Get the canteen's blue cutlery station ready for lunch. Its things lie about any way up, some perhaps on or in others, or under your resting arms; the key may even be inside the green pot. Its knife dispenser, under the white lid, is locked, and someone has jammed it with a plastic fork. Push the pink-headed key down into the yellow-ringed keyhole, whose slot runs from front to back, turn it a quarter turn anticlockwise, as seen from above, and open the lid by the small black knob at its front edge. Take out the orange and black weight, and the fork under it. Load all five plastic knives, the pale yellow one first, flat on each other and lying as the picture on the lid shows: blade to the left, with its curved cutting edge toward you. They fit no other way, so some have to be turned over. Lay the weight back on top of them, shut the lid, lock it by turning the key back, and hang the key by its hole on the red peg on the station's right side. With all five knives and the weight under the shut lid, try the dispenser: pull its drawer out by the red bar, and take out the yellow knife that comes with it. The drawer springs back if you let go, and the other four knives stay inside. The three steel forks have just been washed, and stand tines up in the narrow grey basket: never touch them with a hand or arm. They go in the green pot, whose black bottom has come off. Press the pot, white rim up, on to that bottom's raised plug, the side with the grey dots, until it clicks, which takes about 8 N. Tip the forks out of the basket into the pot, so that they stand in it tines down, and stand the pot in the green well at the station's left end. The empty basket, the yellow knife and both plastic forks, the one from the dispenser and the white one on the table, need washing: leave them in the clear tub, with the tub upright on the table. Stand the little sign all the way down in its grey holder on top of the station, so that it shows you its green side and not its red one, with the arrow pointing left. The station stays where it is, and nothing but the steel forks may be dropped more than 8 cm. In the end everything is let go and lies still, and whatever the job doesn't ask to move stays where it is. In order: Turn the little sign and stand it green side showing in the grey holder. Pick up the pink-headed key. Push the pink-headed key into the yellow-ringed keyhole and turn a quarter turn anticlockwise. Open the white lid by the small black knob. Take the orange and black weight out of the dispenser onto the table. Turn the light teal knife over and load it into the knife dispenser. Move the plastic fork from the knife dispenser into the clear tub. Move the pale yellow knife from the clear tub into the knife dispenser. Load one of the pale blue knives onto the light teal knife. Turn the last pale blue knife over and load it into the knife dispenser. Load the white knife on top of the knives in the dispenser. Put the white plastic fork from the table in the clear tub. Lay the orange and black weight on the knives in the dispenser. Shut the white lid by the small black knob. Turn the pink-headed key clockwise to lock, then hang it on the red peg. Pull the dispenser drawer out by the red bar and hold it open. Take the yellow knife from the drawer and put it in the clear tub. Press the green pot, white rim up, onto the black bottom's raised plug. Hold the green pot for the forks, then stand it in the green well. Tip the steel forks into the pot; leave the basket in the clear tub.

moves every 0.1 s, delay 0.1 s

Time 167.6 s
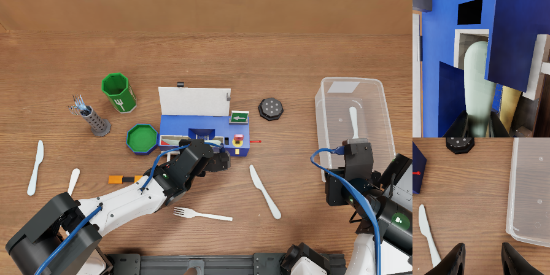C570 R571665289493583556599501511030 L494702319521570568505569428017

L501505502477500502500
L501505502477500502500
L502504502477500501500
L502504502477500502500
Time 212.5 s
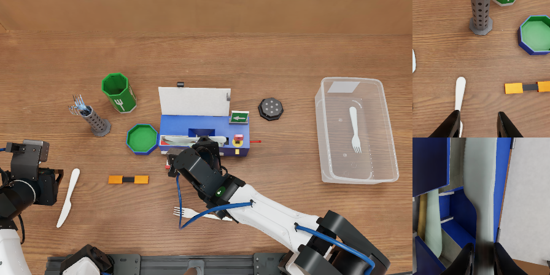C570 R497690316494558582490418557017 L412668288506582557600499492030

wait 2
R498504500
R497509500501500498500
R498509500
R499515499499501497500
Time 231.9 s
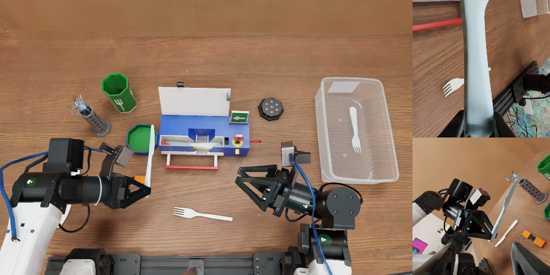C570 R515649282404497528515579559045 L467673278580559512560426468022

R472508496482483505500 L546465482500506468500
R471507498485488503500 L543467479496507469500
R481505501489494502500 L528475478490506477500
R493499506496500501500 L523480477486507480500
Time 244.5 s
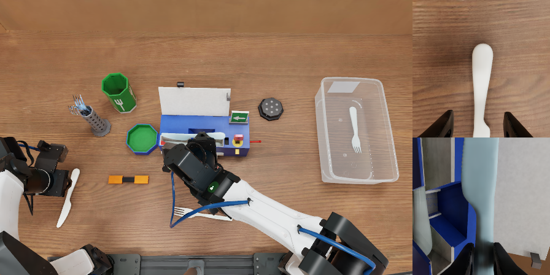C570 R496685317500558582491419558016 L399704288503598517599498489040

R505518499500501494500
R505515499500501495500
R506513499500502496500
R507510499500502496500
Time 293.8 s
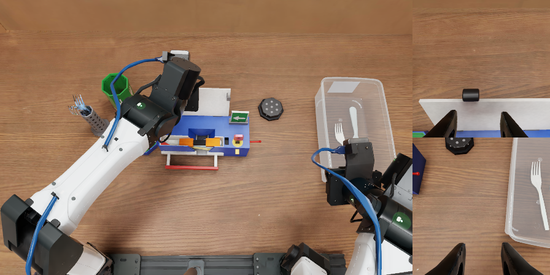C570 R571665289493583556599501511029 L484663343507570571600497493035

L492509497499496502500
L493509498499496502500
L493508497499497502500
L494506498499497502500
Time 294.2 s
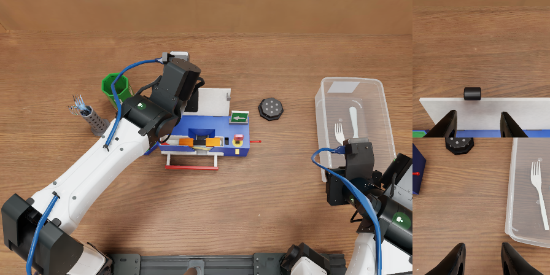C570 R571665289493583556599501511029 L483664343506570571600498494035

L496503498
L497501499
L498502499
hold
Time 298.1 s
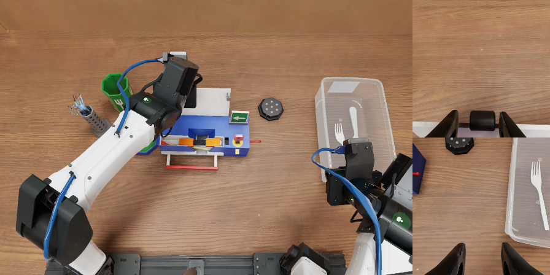C570 R571665289493583556599501511029 L481673350503571570600499497032

L500499500501499500494
L500499500501499500494
L500499500500499500494
L500499500500499500494
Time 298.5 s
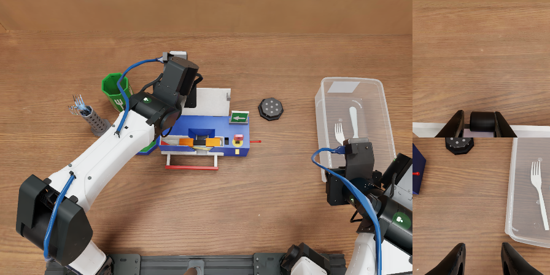C570 R571665289493583556599501511029 L481673350503571571600499497023

L499499500500499500494
L498499500500499500494
L498499500500499501494
L498500501500499501495
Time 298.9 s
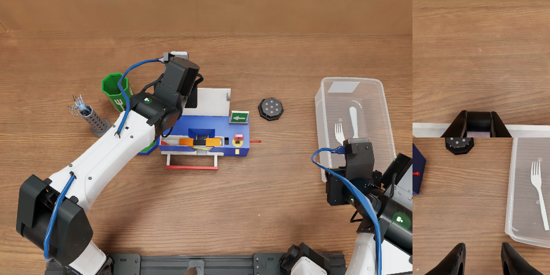C570 R571665289493583556599501511029 L481673350504571571600499496018

L498499501500499500495
L498497494500499500507
L498495488
L497493481
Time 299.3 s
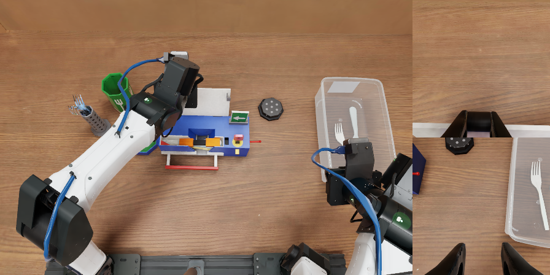C570 R571665289493583556599501511029 L481673350503571571600499496018

L497492474
L495492470
L495494468
L495497467
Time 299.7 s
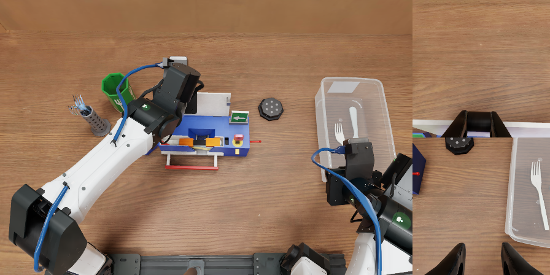C570 R571665289493583556599501511029 L481671344503571570600499497018

L495499466
L495502465
L495505465
L495509466
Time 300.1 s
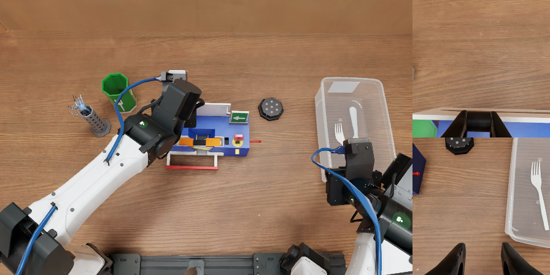C570 R571665289493583556599501511029 L481671335503571571600499497018

L496511467
L496514469
L496517470
L496520472
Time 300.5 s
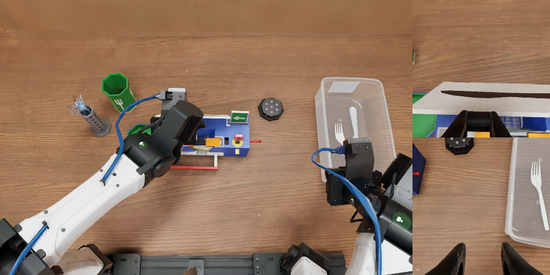C570 R571665289493583556599501511029 L481675325503571571600499497018

L496523473
L496526475
L496528477
L496530480
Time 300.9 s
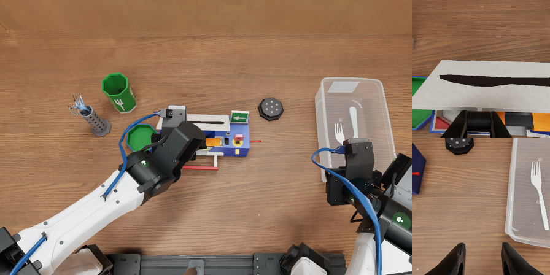C570 R571665289493583556599501511029 L481681318503570571600499497018

L497531483
L498531486
L498529489
L498523492
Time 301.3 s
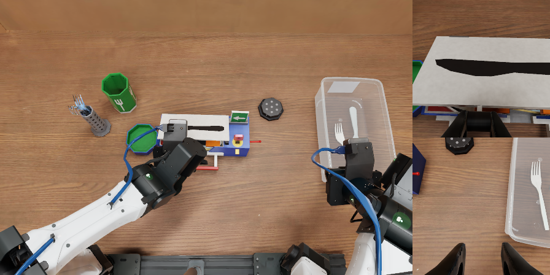C570 R571665289493583556599501511029 L481689314502570572600499497018

L498522494
L498521496
L498520496
L498516497
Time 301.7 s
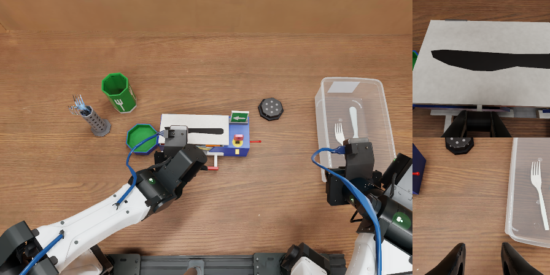C570 R571665289493583556599501511029 L481694312503570571600499497018

L498513498
L498512499
L498513499
L498512500
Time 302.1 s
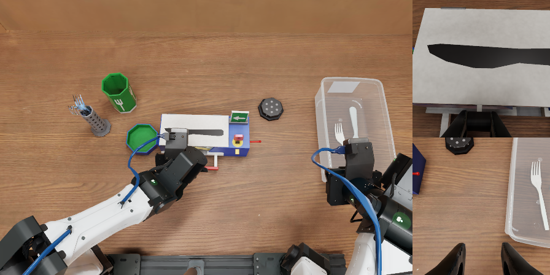C570 R571665289493583556599501511029 L481698312503571570600499497018

L498510500
L498510500
L498510500
L498510500
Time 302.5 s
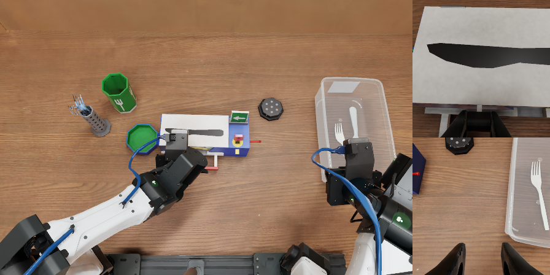C570 R571665289493583556599501511029 L481698312502570571600500497018

L498510500
L498510500
L498510500
L498510500
L498510500
L498510500
L498510500
L498510500
L498510500
L498510500
L498510500499500500518
L498510500499500500518
L497509497498501501510
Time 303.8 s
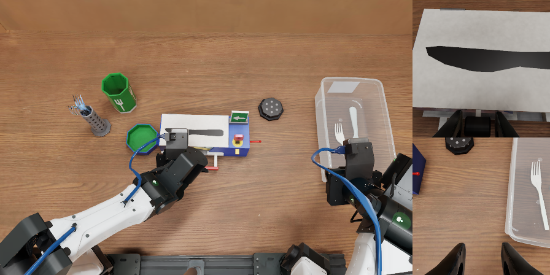C570 R571665289493583556599501511029 L481699313502569572600499498031

L498506496
L499505496
L500503497
L502489489
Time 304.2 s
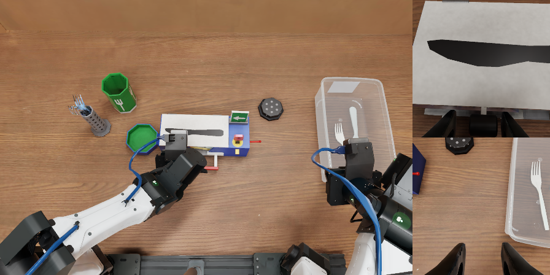C570 R571665289493583556599501511029 L480700312501570571600500498036

L503477480
L508463475498501497500
L515453477498500495500
L532451492496498492505
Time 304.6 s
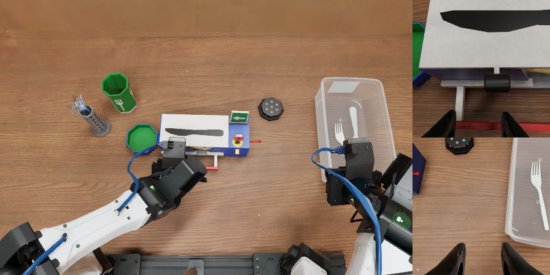C570 R571665289493583556599501511029 L477700305498575566600506496036

L544455502492498491505
L545466507491498492500
L546477507489500493500
L547481508488500494500
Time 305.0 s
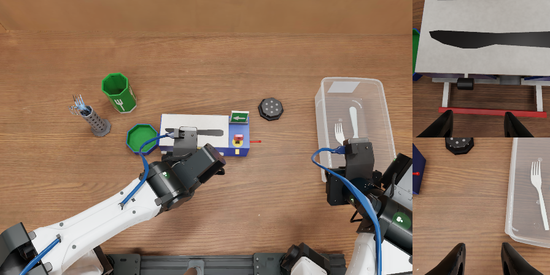C570 R571665289493583556599501511029 L487687304497582557600504498041

L551479511488501494500
L540483507492501494500
L539484508493501494500
L540483510492501496500
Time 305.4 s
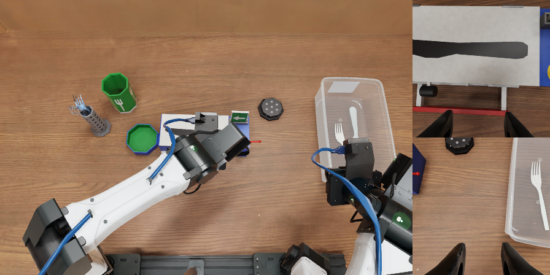C570 R571665289493583556599501511029 L497683308498588547600503498041

L547482516491501496500
L536487511494501496500
L534489511495501495500
L532488511495500496500
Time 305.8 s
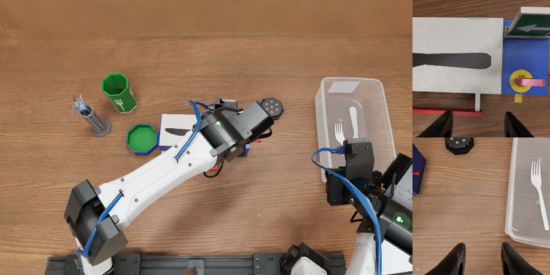C570 R571665289493583556599501511029 L509680313499593538600502498041

L535489514495500496500
L530492512496500497500
L522494508497500497500
L515499505499500496500
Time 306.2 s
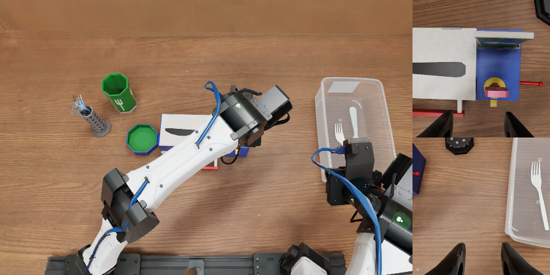C570 R571665289493583556599501511029 L517678317499595532600502497041

L509503502500500496500
L506506501
L501509498
L501506498
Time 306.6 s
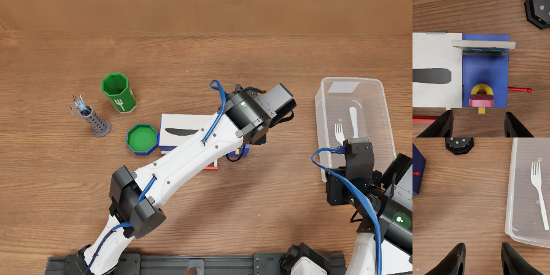C570 R571665289493583556599501511029 L521681318501595532600500497041

L501503498
L501502498
L500500498
L500496498
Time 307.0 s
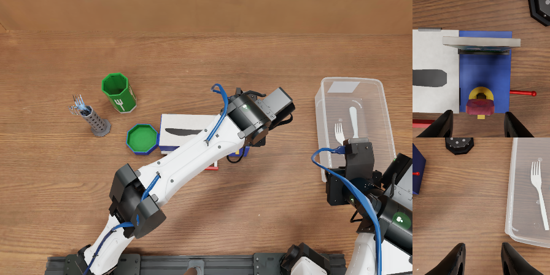C570 R571665289493583556599501511029 L521685319501595531600500497041

L500492498
L501490498
L501490499
L501490499
L501490499
L500490499
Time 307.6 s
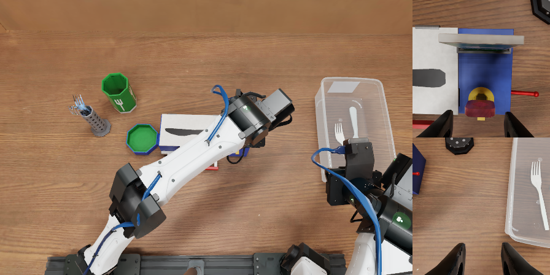C570 R571665289493583556599501511029 L521686318500595531600500497041

L500490499
L500491499
L500494500
hold
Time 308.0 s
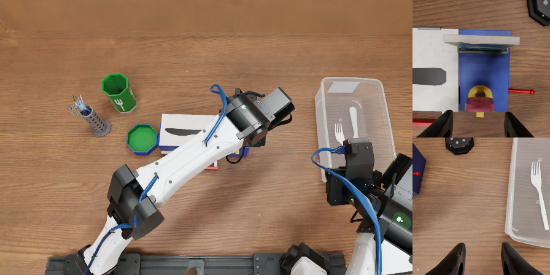C570 R571665289493583556599501511029 L521683318502595532600499497041

hold
hold
L499508499
L499513499
L498517498
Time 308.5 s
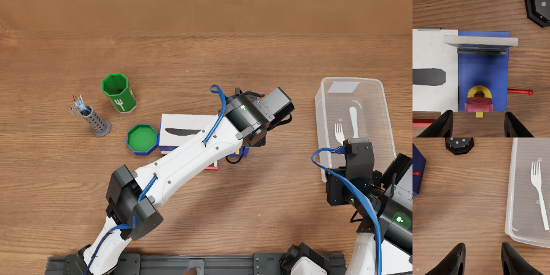C570 R571665289493583556599501511029 L521684318503595532600498497041

L497515498
L498512499
L498510499
L499509500
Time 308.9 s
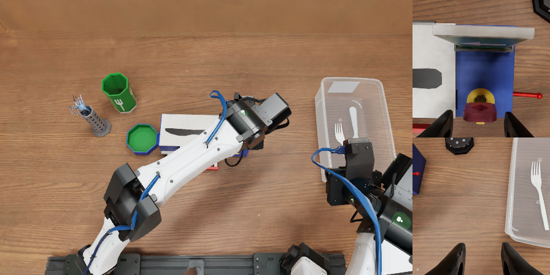C570 R571665289493583556599501511029 L521689318502595532600499497041

L498510499
L498510500
L498507499
L498504500
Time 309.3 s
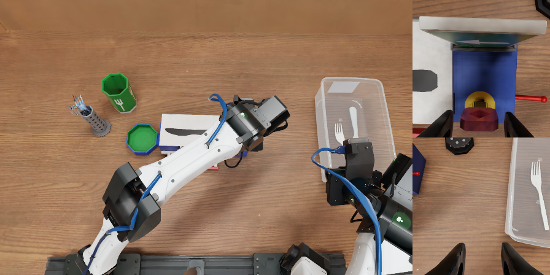C570 R571665289493583556599501511029 L521692318502595531600498497041

L499502500
hold
hold
hold
hold
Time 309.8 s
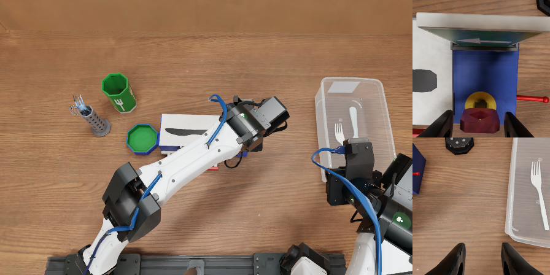C570 R571665289493583556599501511029 L521692318502595531600499497041

hold
L499500500500499500494
L499500500499499500494
L500500501500500500488
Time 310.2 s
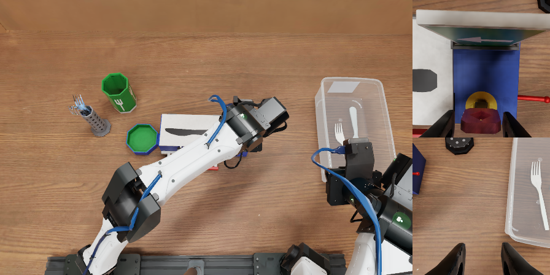C570 R571665289493583556599501511029 L520692318502595531600499497037

L500500501500500500488
L500500500500500501488
L500500500500500500488
L501500500500500500494
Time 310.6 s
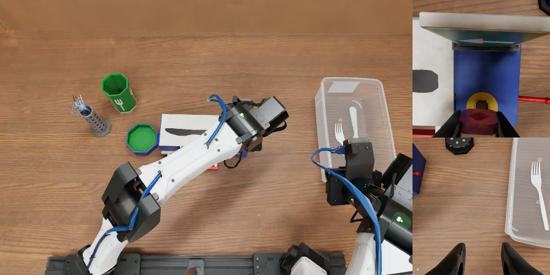C570 R571665289493583556599501511029 L520692318502595531600498498026

L500500500500500500494
L501501500500508501494
L502503501500517501504
L502503501500524501500
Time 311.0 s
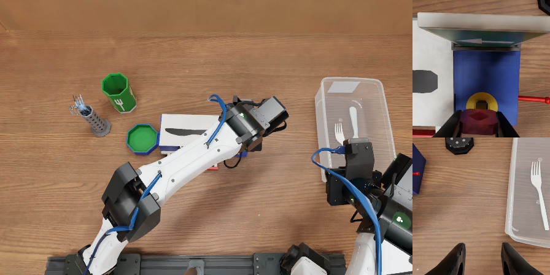C570 R571665289493583556599501511029 L520692318503595531600499495026

L502503501500528501500
L502503500500530501500
L502504500500531502500
L502504500500532502500
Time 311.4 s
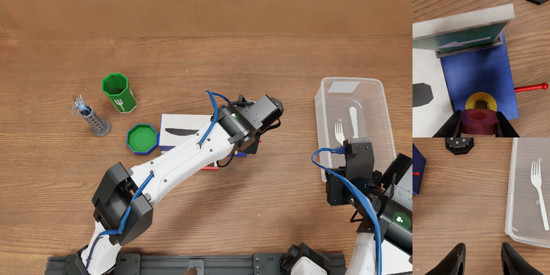C570 R571665289493583556599501511029 L521692318511595530596498472026

L502504500500533502500
L502504500500533501500
L502504499500533501500
L502504499501533501500
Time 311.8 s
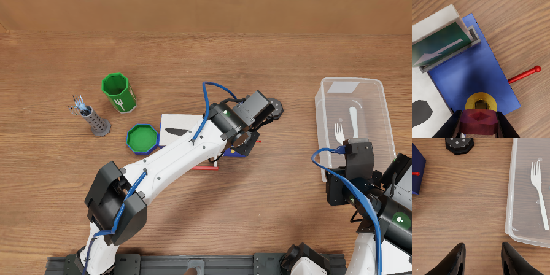C570 R571665289493583556599501511029 L521692318518595525584498445026

L502504499501532501500
L502504499501532501500
L502504499501533501500
L502504499501533501500
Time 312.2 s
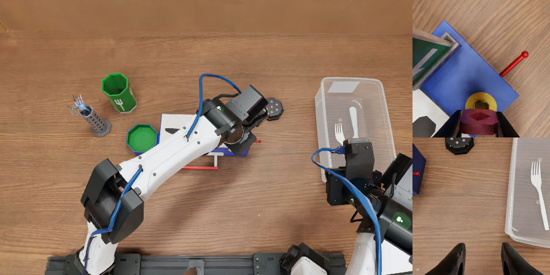C570 R571665289493583556599501511029 L521692318525595519565498424026

L503504499501533501500
L502504499501533501500
L503504500500533501500
L503507500500533501500
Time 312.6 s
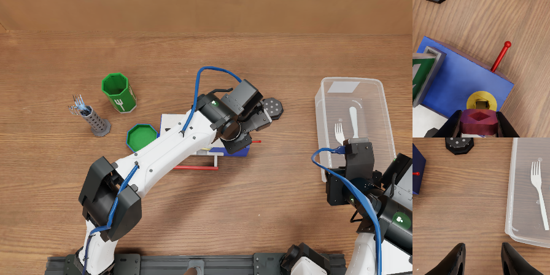C570 R571665289493583556599501511029 L520691318529595513540500408026

L503511500499533501500
L503512500499533501500
L503512500499532501500
L503513499499532501500
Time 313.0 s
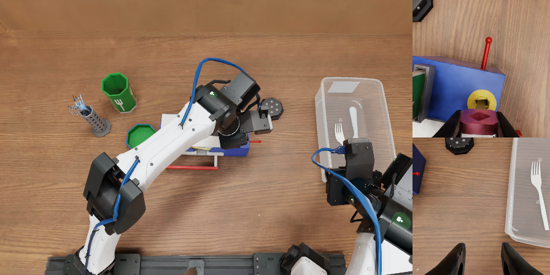C570 R571665289493583556599501511029 L520690318531595504511500401026

L502513499499532501500
L502513500499524501500
L502513500499516500500
L502512500498505500500
